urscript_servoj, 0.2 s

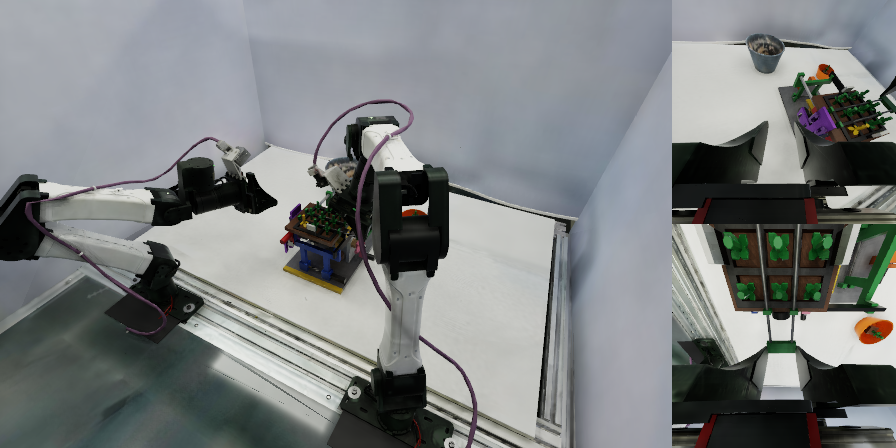R joints 34 104 100 -78 -12 -55, 282 -105 169, -1 25 -97, 100 -1 -2, 44. L joints -26 45 19 16 -6 -13, 287 176 168, 93 -33 -18, -29 -93 21, 44. Camera -290 -340 692, 68 37 -63, 47 -88 -1
servoj([0.5904, 1.8098, 1.7416, -1.3643, -0.2164, -0.9522]) # right
rq_move(129) # right
servoj([-0.4605, 0.7908, 0.3245, 0.2830, -0.1070, -0.2247]) # left
rq_move(129) # left

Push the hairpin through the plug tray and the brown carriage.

servoj([0.6239, 1.8395, 1.7863, -1.3622, -0.2172, -0.9097]) # right
rq_move(255) # right
rq_move(126) # left
